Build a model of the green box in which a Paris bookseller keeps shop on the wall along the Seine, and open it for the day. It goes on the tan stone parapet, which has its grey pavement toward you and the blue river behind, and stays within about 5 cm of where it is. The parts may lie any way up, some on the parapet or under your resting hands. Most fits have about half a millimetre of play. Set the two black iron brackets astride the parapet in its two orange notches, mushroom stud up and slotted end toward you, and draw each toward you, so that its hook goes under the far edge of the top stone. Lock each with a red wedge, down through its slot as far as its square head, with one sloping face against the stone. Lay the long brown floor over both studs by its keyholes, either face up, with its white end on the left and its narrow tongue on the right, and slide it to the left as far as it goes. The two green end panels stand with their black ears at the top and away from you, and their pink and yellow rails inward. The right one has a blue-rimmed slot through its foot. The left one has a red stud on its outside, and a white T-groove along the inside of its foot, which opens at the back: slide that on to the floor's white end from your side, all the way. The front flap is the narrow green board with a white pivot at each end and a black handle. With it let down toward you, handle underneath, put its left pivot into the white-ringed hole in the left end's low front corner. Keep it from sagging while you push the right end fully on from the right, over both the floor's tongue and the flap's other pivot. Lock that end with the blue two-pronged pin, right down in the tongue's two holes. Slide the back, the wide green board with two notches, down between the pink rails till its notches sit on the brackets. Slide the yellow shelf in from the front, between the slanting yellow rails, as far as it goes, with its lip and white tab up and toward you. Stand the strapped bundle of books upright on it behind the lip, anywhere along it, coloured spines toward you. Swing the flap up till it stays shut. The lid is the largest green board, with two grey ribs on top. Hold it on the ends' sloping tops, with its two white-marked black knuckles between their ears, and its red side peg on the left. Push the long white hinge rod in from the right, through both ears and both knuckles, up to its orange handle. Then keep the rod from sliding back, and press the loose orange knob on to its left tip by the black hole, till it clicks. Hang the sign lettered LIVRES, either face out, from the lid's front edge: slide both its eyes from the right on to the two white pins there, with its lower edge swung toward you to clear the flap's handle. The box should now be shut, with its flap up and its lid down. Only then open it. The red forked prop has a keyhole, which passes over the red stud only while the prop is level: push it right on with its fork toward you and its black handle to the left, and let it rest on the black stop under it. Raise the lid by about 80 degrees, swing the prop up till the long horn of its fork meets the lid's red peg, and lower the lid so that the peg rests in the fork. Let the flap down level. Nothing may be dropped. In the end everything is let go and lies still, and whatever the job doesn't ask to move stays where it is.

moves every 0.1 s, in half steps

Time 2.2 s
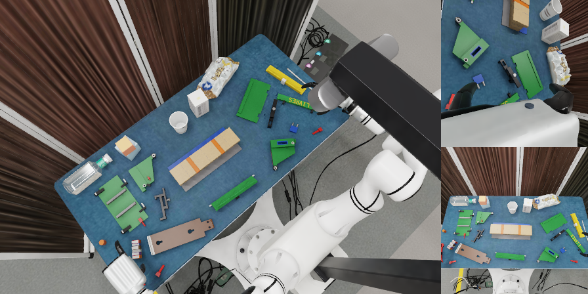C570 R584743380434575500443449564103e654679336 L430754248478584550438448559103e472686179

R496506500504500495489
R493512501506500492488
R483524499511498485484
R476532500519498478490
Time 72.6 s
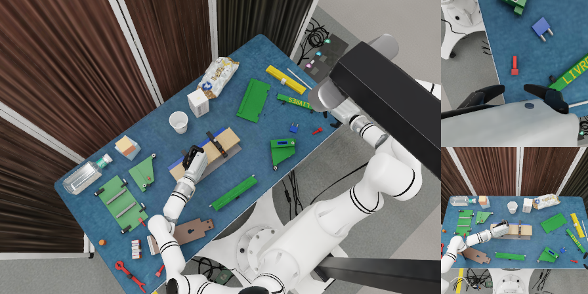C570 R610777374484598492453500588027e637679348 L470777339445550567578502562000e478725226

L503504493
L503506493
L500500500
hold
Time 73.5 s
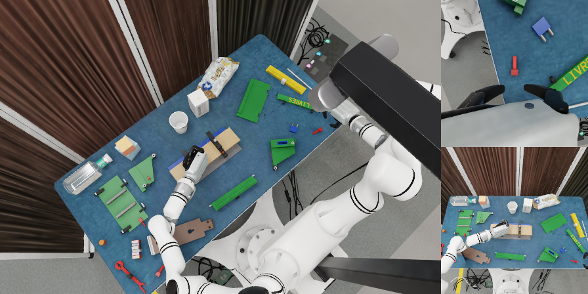C570 R610778374484598492453500588027e637681348 L470777339445550567578503562000e478725225

R500550500 L492490503498498499514
R500564500 L489480499498496499506
R500544500 L489482499
R499532502 L489480481501492494500
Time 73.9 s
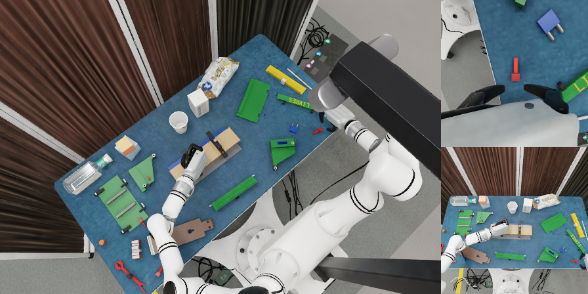C570 R610787373484598491453500588027e637689347 L469774339444551566578503563003e477724225

R499532502 L490474471500488487506
R497532496 L488474470501488489506
R498518499 L488484474503488490505
R499508502 L490492475503490490505
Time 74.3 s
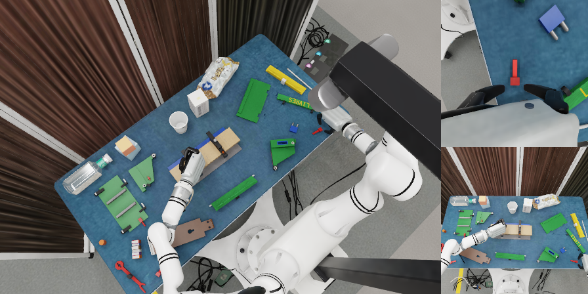C570 R609792374484598492453500588027e637694346 L468770334444555562573497569003e476724216

R502504501 L493494477502490492500
R500504500 L495494482501492494500
L494496484501494494500
R500504500 L492496485501494494500
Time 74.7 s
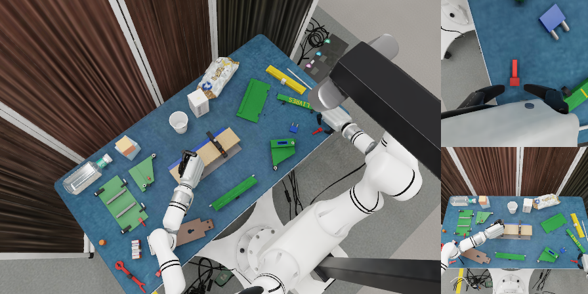C570 R609793374484598492453500588027e637695346 L467769330444558559568492573004e478724211

L494496484501492494500
R500504500 L494494484501492494500
L495498491502496496500
L495498497
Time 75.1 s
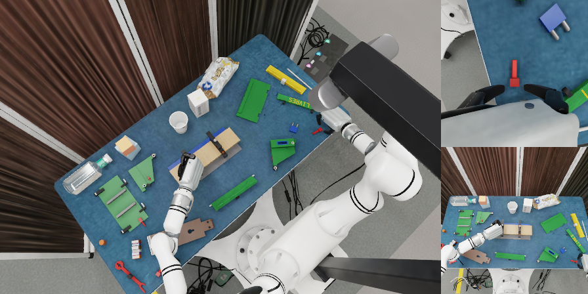C570 R609794374484598492453500588027e637695346 L466769328443559558566490575004e479725208

L496498498
hold
hold
hold
hold
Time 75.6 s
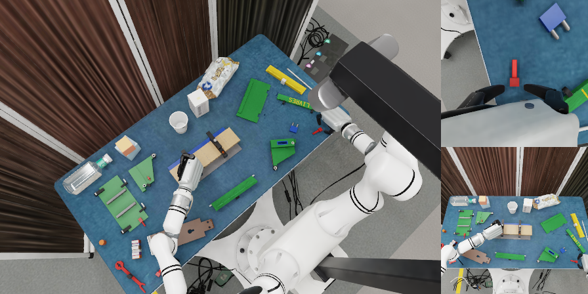C570 R609794374484598492453500588027e637695346 L466769327443559558566490575004e479725208

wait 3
R501504498
R501508498
R498510499
R498512499
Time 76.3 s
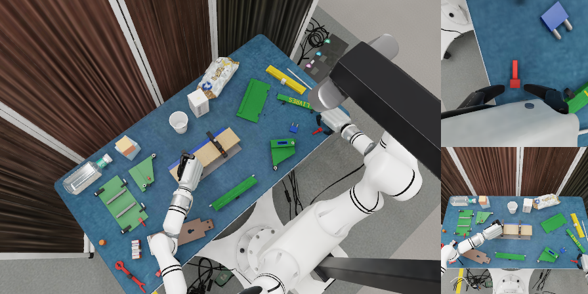C570 R609795373484598492453500588027e637697346 L466769327443559558566490575004e479725208

R498512499
R498512499
R498514499
R498510499
